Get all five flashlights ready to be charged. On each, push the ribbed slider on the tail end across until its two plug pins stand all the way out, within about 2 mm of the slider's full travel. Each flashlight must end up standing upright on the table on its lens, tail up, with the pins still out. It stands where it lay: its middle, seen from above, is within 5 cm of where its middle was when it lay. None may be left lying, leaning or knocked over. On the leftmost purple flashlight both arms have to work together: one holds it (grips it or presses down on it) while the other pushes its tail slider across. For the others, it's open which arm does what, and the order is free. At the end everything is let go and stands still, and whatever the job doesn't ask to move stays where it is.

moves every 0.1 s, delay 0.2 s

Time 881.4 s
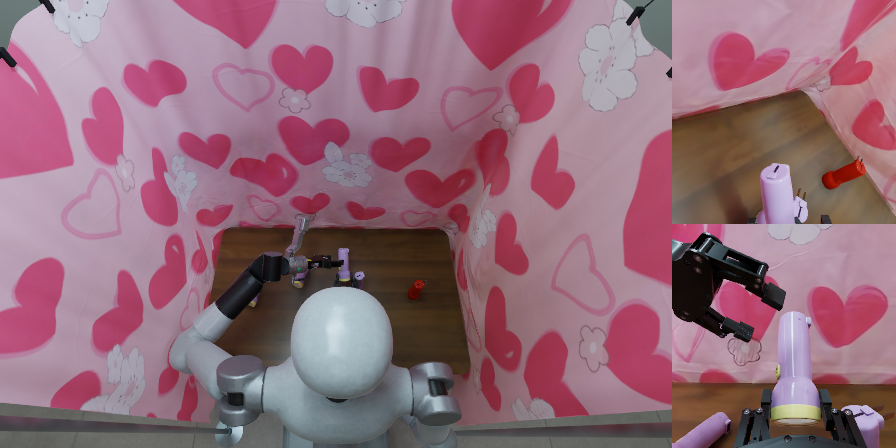C559 R508807380487484598599509514045e569800257 L501789385574557536566446448061e397771310

L497499502e495493502
Re504500505 L499500501e496493502
Re505500505 L499500500
hold
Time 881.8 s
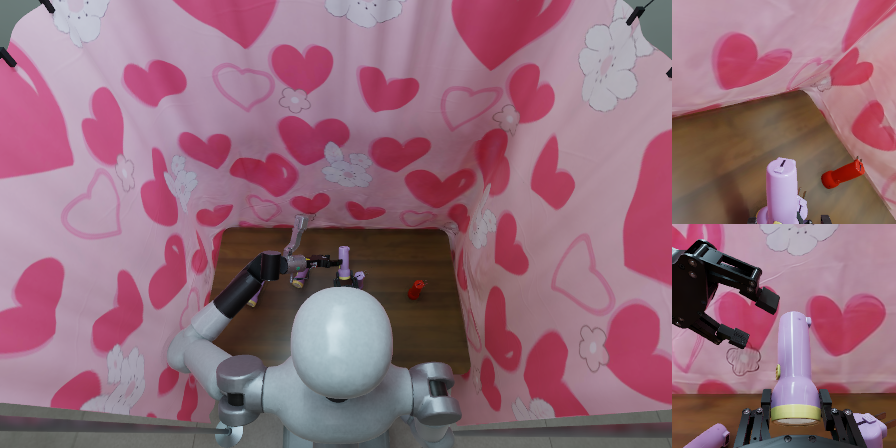C559 R508806381489481597599509513045e568801259 L499789386574557536567445449061e396769310

hold
hold
L505503504
L509507507
L517513511
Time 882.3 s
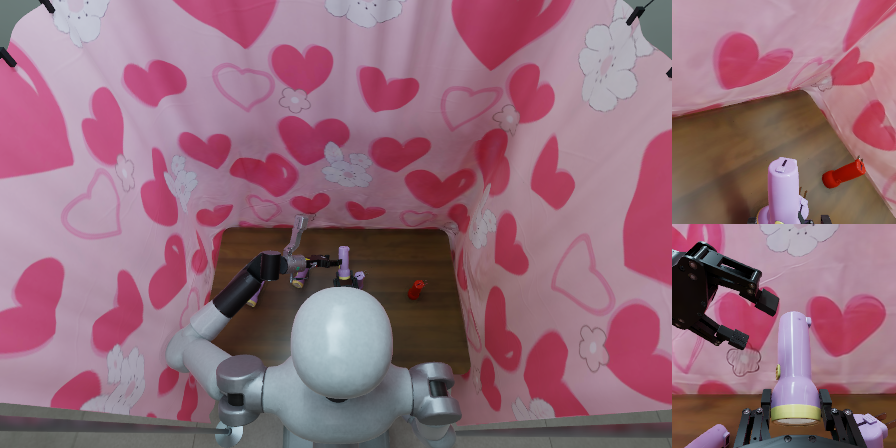C559 R508806381488480597599509514045e569801260 L500789386574557536567446449061e397769311

L523516515498500500500
L521514512
L515510510
L507506505500500500493
